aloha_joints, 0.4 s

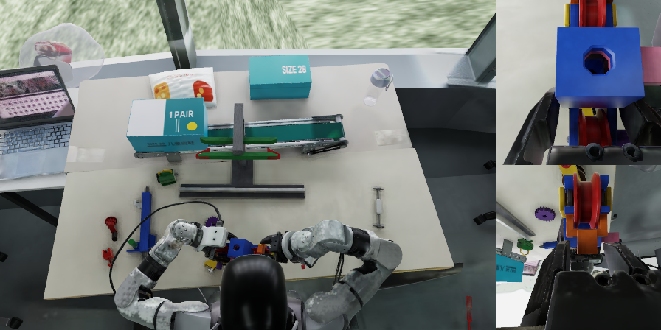R joints -76 -66 28 -40 -59 -76 11, 178 -17 166, 11 64 -76, -98 21 4, 32. L joints -32 64 -23 -22 -35 23 -71, 189 53 93, -19 -81 -56, -98 21 3, 50. Camera -30 8 1063, 45 0 -90, -3 -100 -2
[-0.558, 1.119, -0.409, -0.379, -0.607, 0.396, -1.242, 0.61, -1.329, -1.155, 0.486, -0.692, -1.031, -1.320, 0.192, 0.39]

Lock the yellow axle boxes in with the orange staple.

[-0.575, 1.124, -0.394, -0.338, -0.616, 0.393, -1.275, 0.09, -1.265, -1.344, 0.303, -0.633, -0.973, -1.376, 0.027, 0.40]
